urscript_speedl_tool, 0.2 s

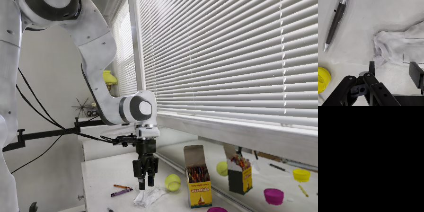R -75 327 744, -7 97 -23, 47 23 85, 56. Camera 391, -1 6 100, 100 9 0

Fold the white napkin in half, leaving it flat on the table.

speedl(in_tool([-0.003, 0.048, -0.013, -0.22, 0.02, 0.00]), a=5)
rq_move(95)
